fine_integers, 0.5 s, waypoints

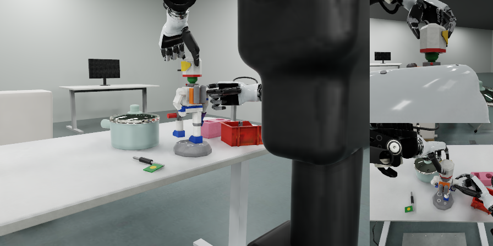R 380 -78 190, 21 92 33, 97 -22 1, 25, tips -67 134 179, -67 174 195, -65 125 142, -84 131 131, -103 137 119. L 393 -34 276, -13 -64 -76, 98 -22 1, 56, tips 38 102 195, 40 188 209, 46 124 155, 66 127 146, 87 134 139. Camera -271 556 254, 75 -64 -18, -65 -76 0
37995,-7797,19028,-10838,-8723,-15411,2542,-6692,13381,17893,-6721,17436,19514,-6526,12496,14246,-8381,13103,13053,-10253,13732,11949,39348,-3407,27587,20276,16139,-7406,5613,3754,10179,19502,3956,18846,20877,4550,12431,15465,6628,12730,14566,8688,13413,13934

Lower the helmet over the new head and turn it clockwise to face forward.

37961,-7763,19036,-10888,-8714,-15344,0,-6701,13338,17916,-6730,17374,19511,-6525,12496,14246,-8381,13103,13052,-10253,13732,11949,39053,-3340,26216,20307,16214,-7436,1240,3749,10126,19498,3944,18908,20865,4546,12431,15456,6628,12731,14566,8688,13413,13934
